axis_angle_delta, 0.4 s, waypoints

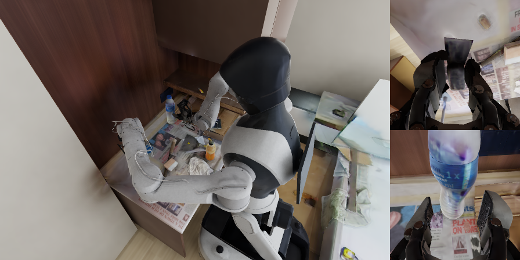R 591 -249 120, 98 -9 -20, -9 -100 1, 63. L 540 191 155, 8 0 -100, -41 -91 -4, 22. Camera -55 583 1099, 34 -57 -74, -86 -52 0

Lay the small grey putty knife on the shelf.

right position: 0.0 0.0 0.0; gripper: 6.2
left position: 2.5 -1.6 7.2; rotation: -0.05 -0.09 1.00 26.1; gripper: 0.5
